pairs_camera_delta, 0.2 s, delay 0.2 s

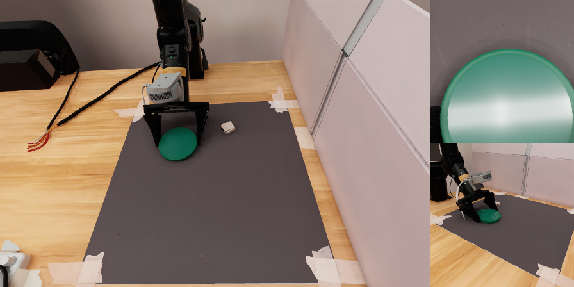R -83 -8 477, 4 100 7, -100 3 9, 87. Camera 370, -8 -62 -78

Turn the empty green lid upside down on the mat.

position x=+0 y=+0 z=+1 rotation rx=+0.0 ry=-0.2 rz=-0.1 grip=+13
